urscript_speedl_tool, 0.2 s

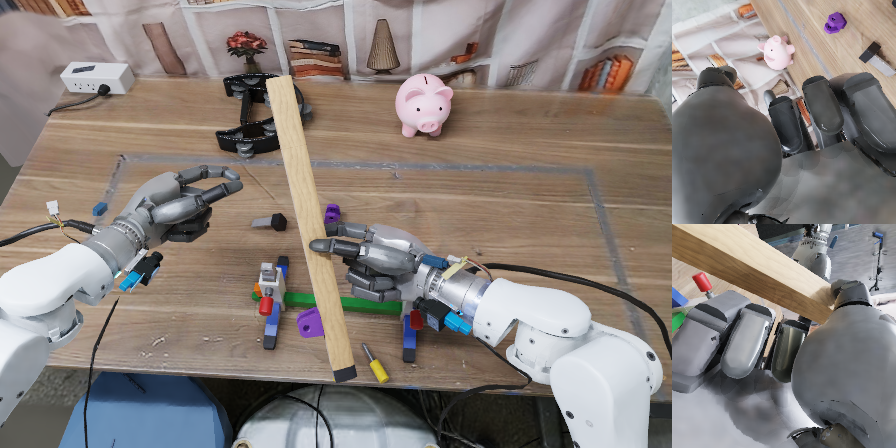R -27 502 288, -98 -19 -9, 20 -75 -63, 27, tips -37 -147 233, -36 -183 234, -9 -140 134, 11 -142 126, 27 -153 114. L -148 534 404, 96 13 25, -27 60 75, 39, tips -42 145 229, -41 192 229, -13 148 138, 9 151 137, 24 157 119. Camera 786, 0 85 53, 100 0 0

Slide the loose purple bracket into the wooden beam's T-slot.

speedl(in_tool([-0.003, 0.007, -0.003, 0.00, 0.00, 0.00]), a=5) # right
rq_move(255) # right
set_thumb([0.000, 0.000, 0.000]) # right
set_index([0.000, 0.000, 0.000]) # right
set_middle([0.000, 0.000, 0.000]) # right
set_ring([0.000, 0.000, 0.000]) # right
set_little([0.000, 0.000, 0.000]) # right
speedl(in_tool([0.019, 0.067, 0.051, -0.03, 0.60, 0.39]), a=5) # left
rq_move(144) # left
set_thumb([0.000, 0.000, 0.000]) # left
set_index([0.000, 0.000, 0.000]) # left
set_middle([0.000, 0.000, 0.000]) # left
set_ring([0.000, 0.000, 0.000]) # left
set_little([0.000, 0.000, 0.000]) # left
